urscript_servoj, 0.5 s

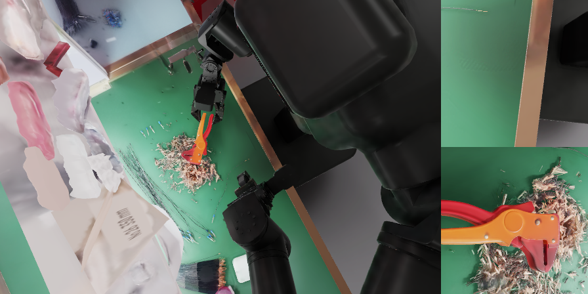R joints 42 -21 18 -132 28 44 33, 182 -117 52, 33 39 -86, 77 -63 1, 40. L joints -97 37 -150 -132 -18 14 -43, 150 149 101, -21 -2 -98, -12 99 0, 68. Camera 234 77 1001, -5 -10 -99, -89 46 0
servoj([0.7260, -0.3653, 0.3198, -2.3005, 0.4881, 0.7760, 0.5763]) # right
rq_move(148) # right
servoj([-1.6875, 0.6490, -2.6206, -2.3098, -0.3097, 0.2380, -0.7534]) # left
rq_move(71) # left

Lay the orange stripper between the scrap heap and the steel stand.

servoj([0.9836, -0.0794, 0.1764, -2.3165, 0.2474, 0.6792, 0.1563]) # right
rq_move(202) # right
servoj([-1.6992, 0.6581, -2.6297, -2.3166, -0.3130, 0.2338, -0.7523]) # left
rq_move(66) # left
